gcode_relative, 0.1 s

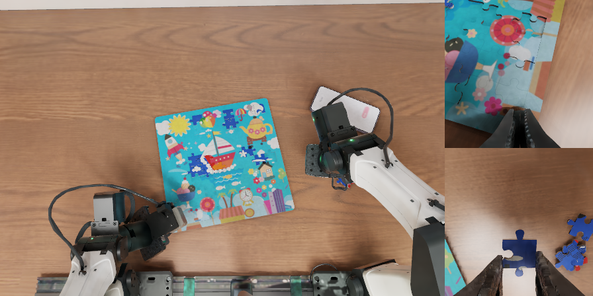R 276 -192 60, 23 -5 -97, -9 -100 4, 26. L 138 157 20, 28 -60 -75, -90 -43 1, 0. Camera 27 30 890, 33 1 -95, 0 -100 -2

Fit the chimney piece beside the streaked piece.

T1 G91 G1 X2.3 Y13.7 Z-1.0 A0.1 B0.0 C1.5 S22.5
